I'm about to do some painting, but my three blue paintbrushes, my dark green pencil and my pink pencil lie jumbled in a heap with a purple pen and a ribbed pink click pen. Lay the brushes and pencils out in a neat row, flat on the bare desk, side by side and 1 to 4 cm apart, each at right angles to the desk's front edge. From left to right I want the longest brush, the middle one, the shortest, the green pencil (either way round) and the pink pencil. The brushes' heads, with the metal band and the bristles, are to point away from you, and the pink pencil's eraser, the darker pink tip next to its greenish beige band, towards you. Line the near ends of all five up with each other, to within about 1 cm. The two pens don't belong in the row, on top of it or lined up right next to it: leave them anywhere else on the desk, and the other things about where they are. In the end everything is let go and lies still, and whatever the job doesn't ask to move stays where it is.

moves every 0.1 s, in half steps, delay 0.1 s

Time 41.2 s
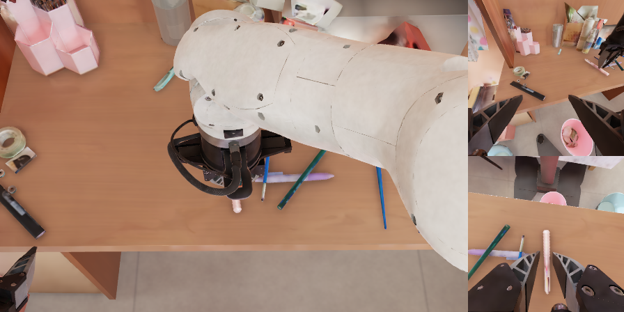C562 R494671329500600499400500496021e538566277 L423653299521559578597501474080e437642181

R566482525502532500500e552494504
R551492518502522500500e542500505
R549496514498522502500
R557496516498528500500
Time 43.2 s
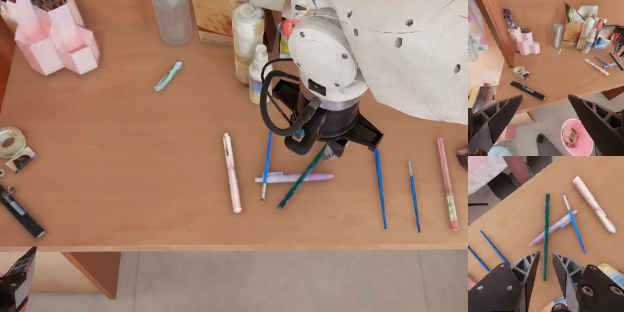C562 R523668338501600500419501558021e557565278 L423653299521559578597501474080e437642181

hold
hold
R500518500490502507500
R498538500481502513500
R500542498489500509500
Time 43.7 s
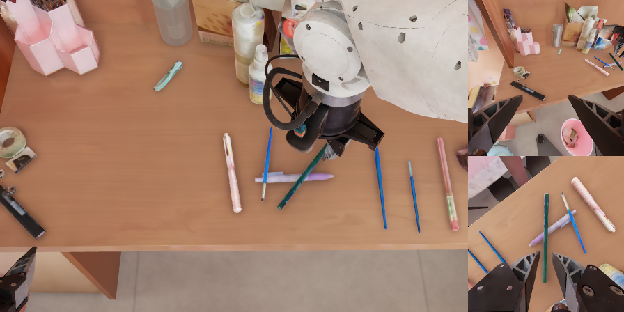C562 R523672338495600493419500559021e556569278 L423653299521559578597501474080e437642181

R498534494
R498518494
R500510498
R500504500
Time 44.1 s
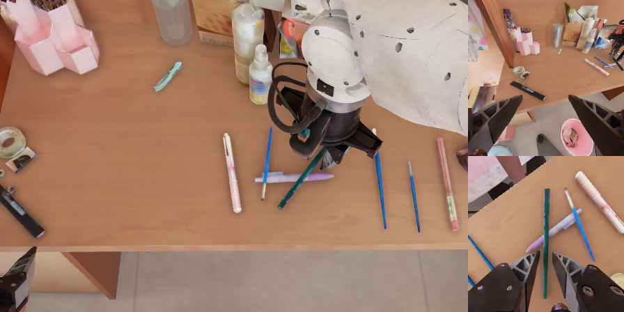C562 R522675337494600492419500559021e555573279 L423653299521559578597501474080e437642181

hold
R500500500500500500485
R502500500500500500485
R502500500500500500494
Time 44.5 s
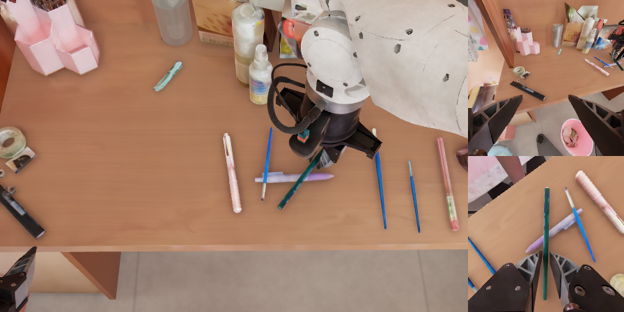C562 R522675337494600492419500559007e555573279 L423653299521559578597501474080e437642181

hold
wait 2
R500494500
R500486500
R500474500504500496500
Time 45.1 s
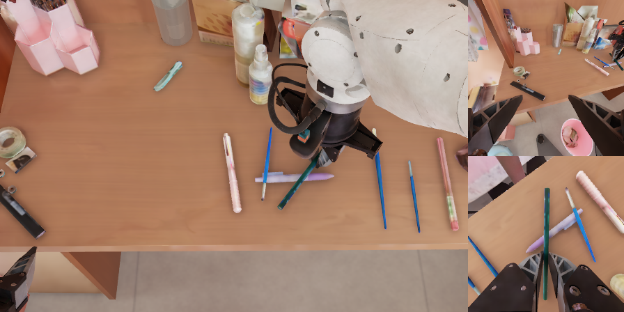C562 R523674337495600492419501559007e556571278 L423653299521559578597501474080e437642181

R500464502510500493500
R498462504512500493500
R500464504512500493500
R498478502508498495500e512484495
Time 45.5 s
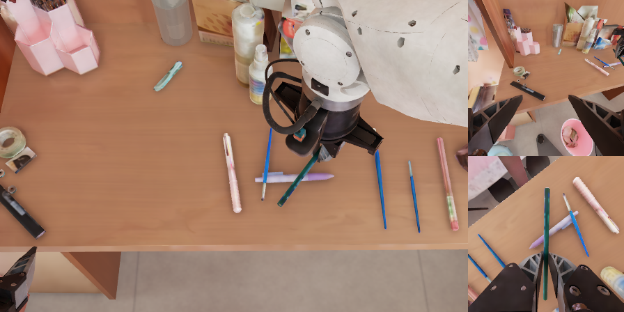C562 R523669337499600498419500559007e557567278 L423653299521559578597501474080e437642181

R498490502e510498499
hold
hold
hold
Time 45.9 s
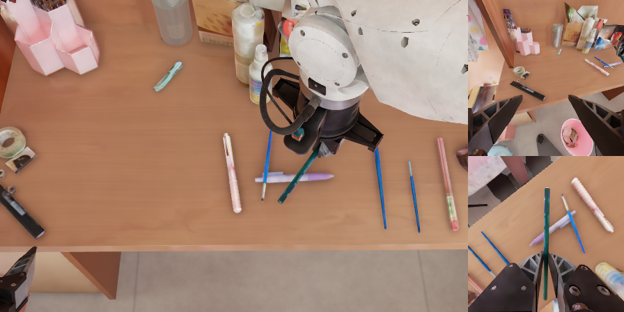C562 R523668337500600500419500559007e559565277 L423653299521559578597501474080e437642181

hold
R516502499500486500500
R534502497500472500500
R558502498500474500500
R570500499500478500500
R570500499500482500500
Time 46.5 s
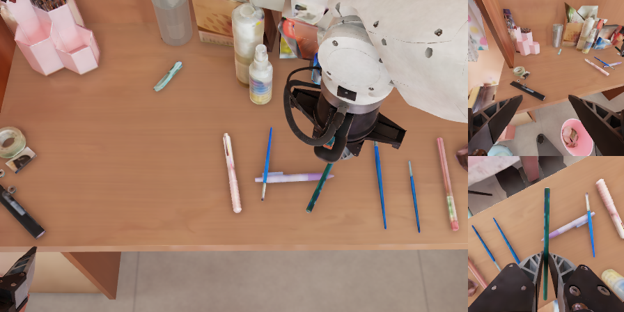C562 R532669336500600499409501541007e564564276 L423653299521559578597501474080e437642181

R568500501500482500500e551502486
R570502499500478500500e555506484
R564508495500482502500
R566508493500482502500
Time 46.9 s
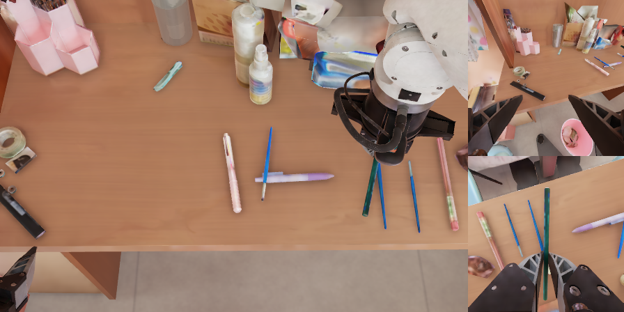C562 R546669336501600500403501526007e573564273 L423653299521559578597501474080e437642181

R566506495500482502500
R560504498500486500500
R542502499500490500500
R532506500500484500500
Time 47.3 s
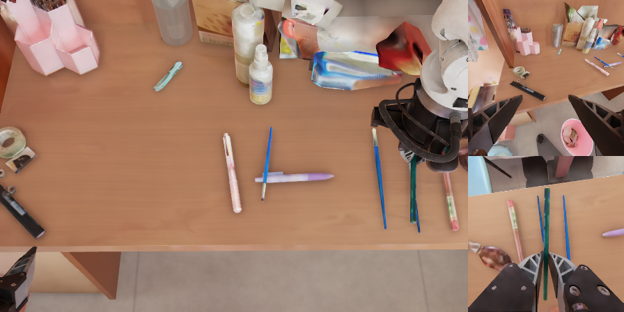C562 R557671336500600500401500514007e579565271 L423653299521559578597501474080e437642181

R528510500500478500500
R522510498500482502500
R512512499500494502500
R504514500
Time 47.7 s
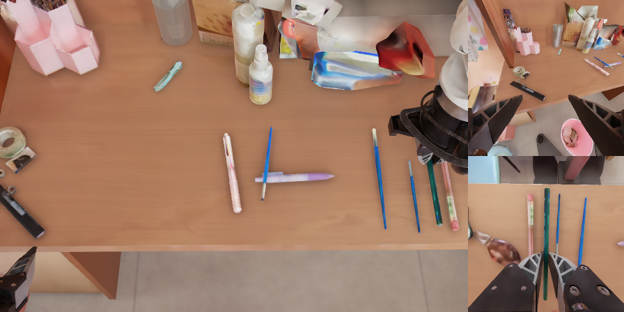C562 R561673335500600500400500502007e582567270 L423653299521559578597501474080e437642181

R498514500
R498512500
R498508502
R498508502
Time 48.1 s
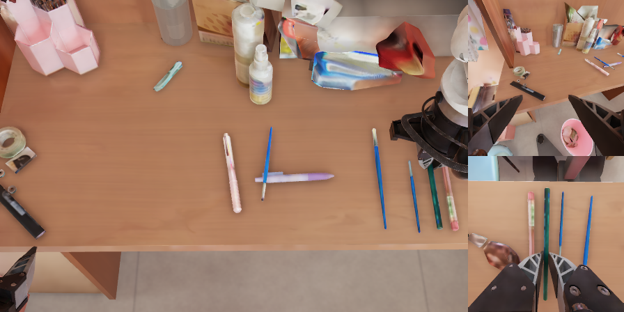C562 R562675335500600500400500502007e582568270 L423653299521559578597501474080e437642181

R496508502e484496507
R496508500e484494507
R498500504500498498512
R498502502500500500512
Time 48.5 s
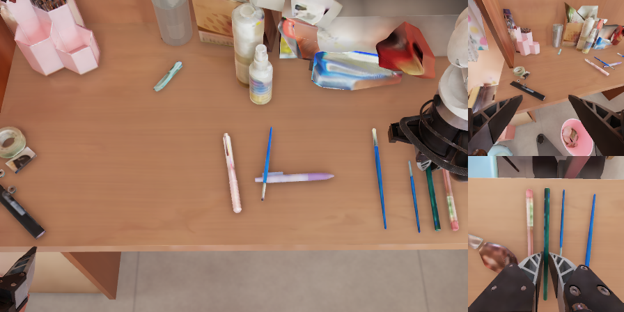C562 R561677335500600500400500502014e580568271 L423653299521559578597501474080e437642181

R498502500500500500508
hold
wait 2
R500486500
R502470500
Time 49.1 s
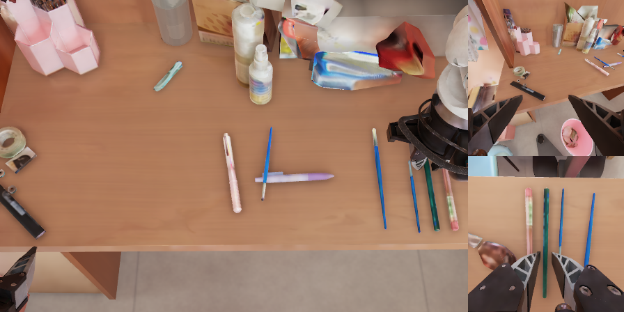C562 R561676335500600500400500502018e580567271 L423653299521559578597501474080e437642181

R484466503
R468474504502504500500
R444484504
R430488505500502500500
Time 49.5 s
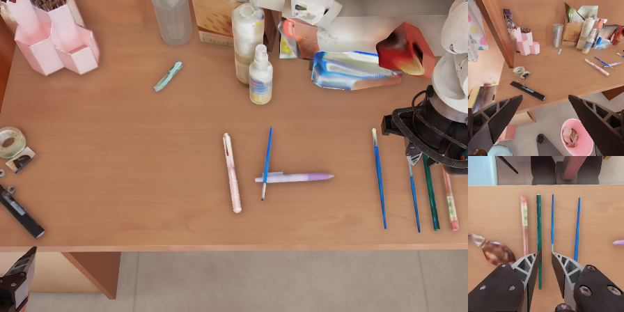C562 R556672335501600500400501505018e578565272 L423653299521559578597501474080e437642181

R432490505
R432490505
R428490505502502500500
R432490505
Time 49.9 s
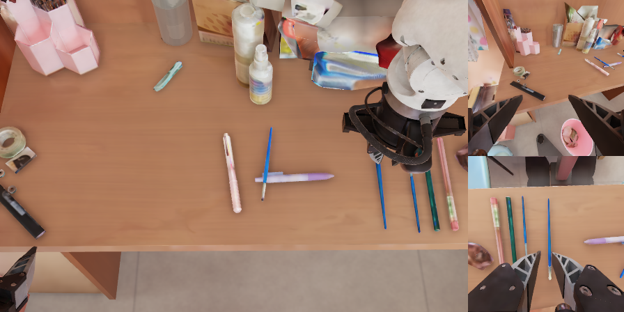C562 R542671336500600500400501507018e570564274 L423653299521559578597501474080e437642181

R432492505500500500500
R428492505500502500500
R432494503
R432496503500502500500e469516508
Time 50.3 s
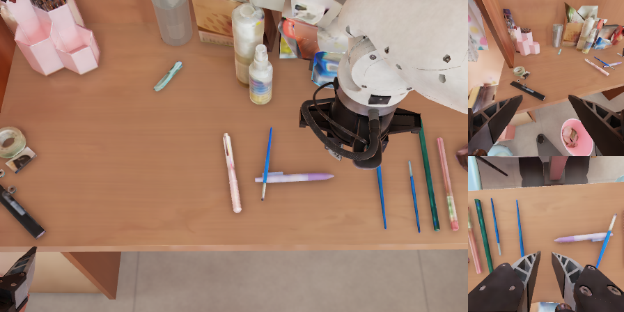C562 R529669336500600500400501508018e562564276 L423653299521559578597501474080e437642181

R428496503e467520508
R432500499
R442500500500500502500
R448500502
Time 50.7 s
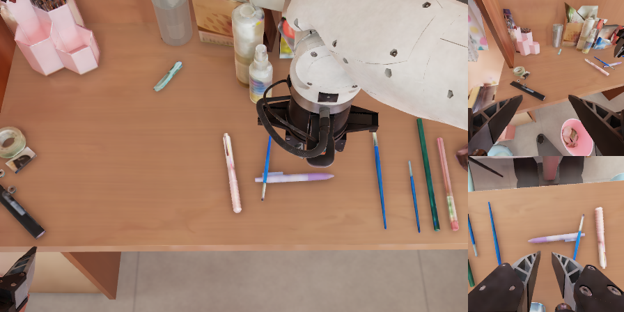C562 R517669337500600500400500510018e556567278 L423653299521559578597501474080e437642181

R456498501500502500500
R464498501
R468498500
R474500500
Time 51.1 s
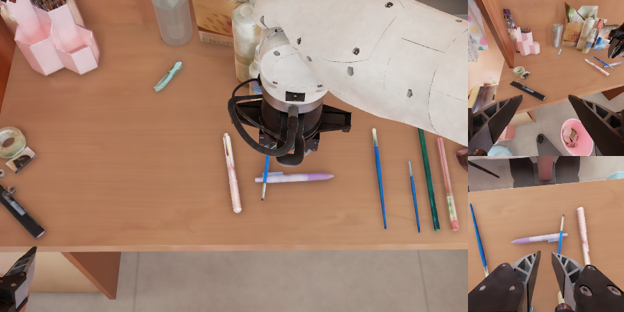C562 R510669337501600500401501511018e551569279 L423653299521559578597501474080e437642181

R480498501
R484498501500502502500
R484498499e498510502
R486498501
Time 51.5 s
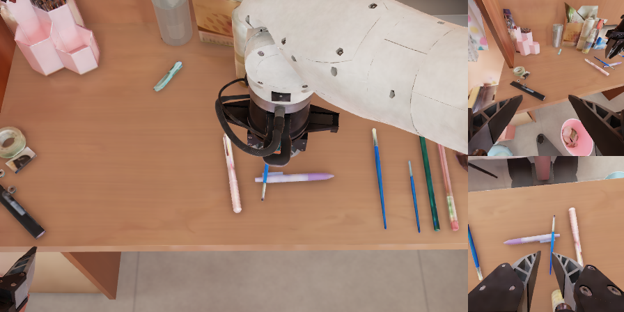C562 R506668337500600500401500512018e549570279 L423653299521559578597501474080e437642181

R488500501
R488500501500502500500
R488498499
R494498500
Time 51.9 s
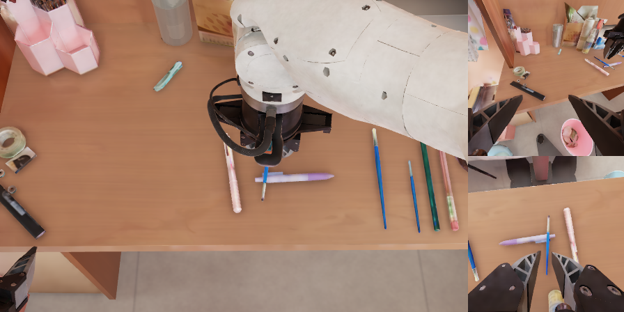C562 R505669337500600500401500513018e548571279 L423653299521559578597501474080e437642181

hold
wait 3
R498518498492500501500
R498538498486500501500
R496542496490500501500
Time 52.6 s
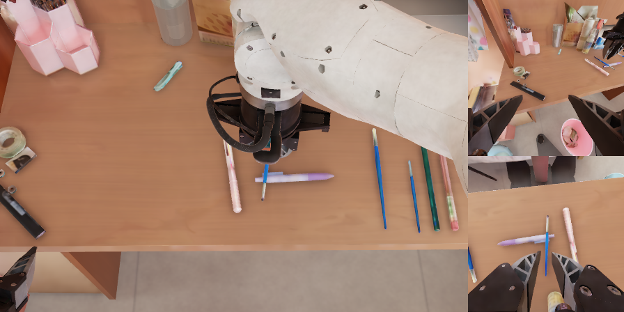C562 R505671338500600495401500513018e546574279 L423653299521559578597501474080e437642181

R496534494
R500518496
R502510498
R502504500
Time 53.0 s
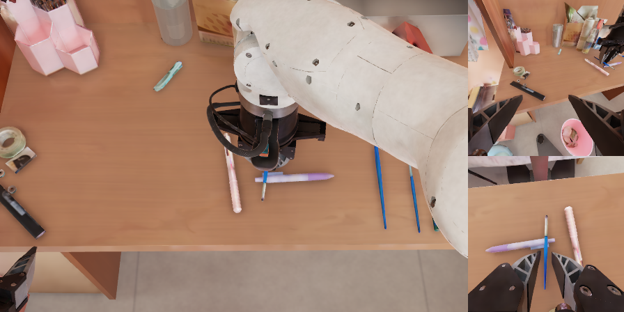C562 R504675337499600493401500513018e543579279 L423653299521559578597501474080e437642181

hold
R502500502502500500487
R502500502502500500487
R502498502500500500495
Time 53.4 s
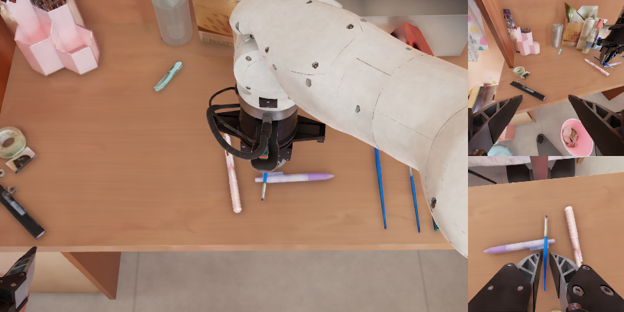C562 R504676336499600493401500512005e543579279 L423653299521559578597501474080e437642181

hold
hold
hold
R498494498500500500506
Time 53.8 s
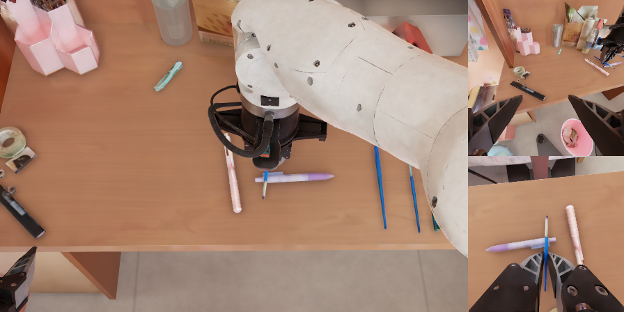C562 R504676337499600493401500513004e544578279 L423653299521559578597501474080e437642181

R498486498
R500474502504500500500
R502466504508500499500e530474500
R502464504510500499500e532474500
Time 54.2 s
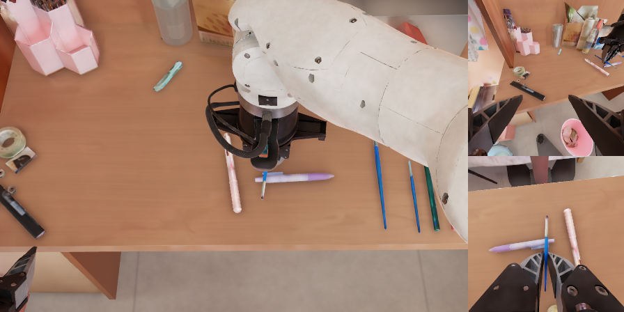C562 R504672336500600496401501512004e546576279 L423653299521559578597501474080e437642181

R504468502508502501500
R504480504
R502490506
R500496502
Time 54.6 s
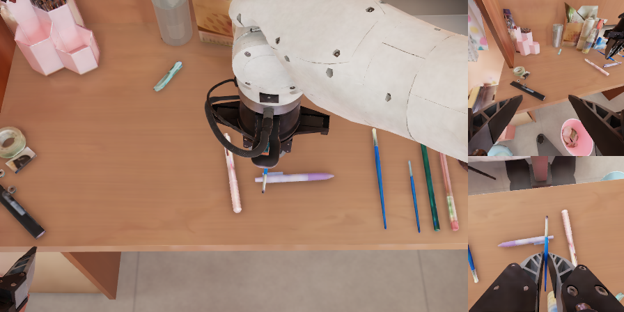C562 R504668336500600499401500513004e549572279 L423653299521559578597501474080e437642181

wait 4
R500500502500546500500
R500500500500592500500
R500502496498602500500
R500504494498602500500
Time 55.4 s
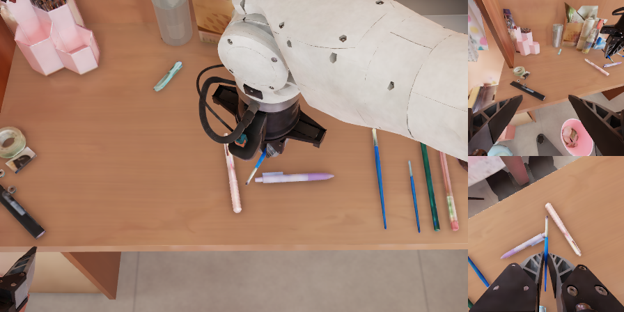C562 R504667337500600501422500563004e550573279 L423653299521559578597501474080e437642181

R500504496498604500500e508532501
R498504494498602500500e510538501
R499512492496604502500
R499512492496604502500
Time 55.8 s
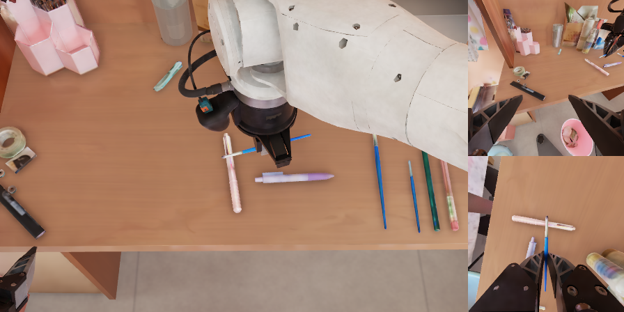C562 R504667337501600501491499600004e551578279 L423653299521559578597501474080e437642181

R500508496498604502500
R506504500500606502500
R501510492496558502500
R524496502502554494500e456414497
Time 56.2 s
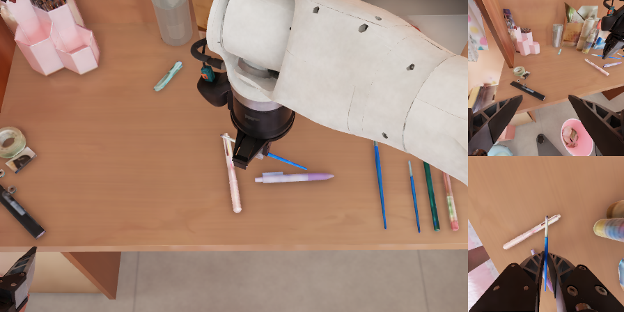C562 R503670335498600498544503590004e550578279 L423653299521559578597501474080e437642181

R539486509504558494500e466418495
R564488501503560492500e497426492
R586490494501558492500e527440492
R576492492500542494500e530454494
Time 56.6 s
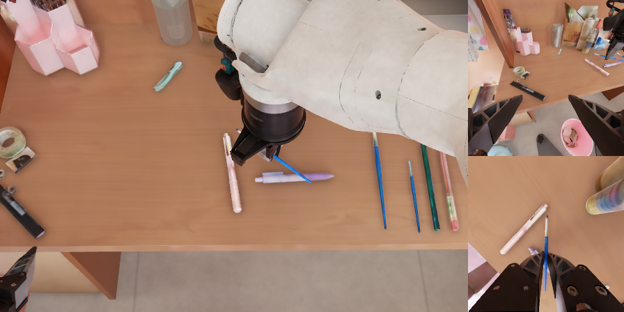C562 R510669334500600499570501571004e549568278 L423653299521559578597501474080e437642181

R574494491500534496500
R567498487500532500500
R553500488498524500500
R555502490498526500500e514472493
